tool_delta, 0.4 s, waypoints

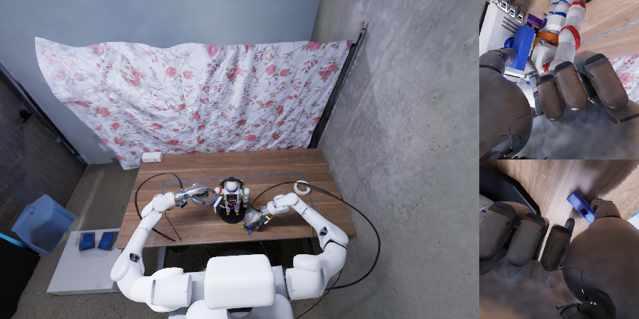R 79 1259 517, 1 100 1, 97 0 -26, 33, tips -46 -134 237, -47 -179 241, -20 -140 138, -1 -142 133, 16 -149 128. L -131 1034 571, 64 72 -27, 39 -1 92, 9, tips -79 152 209, -80 176 215, -43 152 124, -25 150 119, -8 162 111. Camera 1284, 1 76 65, 100 -1 0

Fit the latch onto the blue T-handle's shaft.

R497500513500499500498i500500500 L500500500500500500491t500499500i500500500m500500500
